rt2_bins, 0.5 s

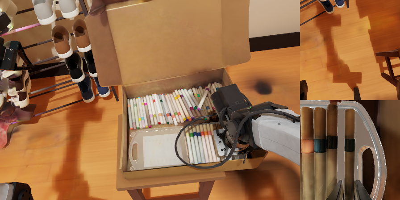R 274 -212 21, 33 -8 -94, 24 -96 17, 14. L 279 361 279, 47 3 -88, 4 -100 -1, 98. Camera -35 -98 589, 60 21 -77, 20 -97 -11

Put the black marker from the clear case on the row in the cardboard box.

0 128 128 128 128 127 128 231 128 128 128 128 128 128 0
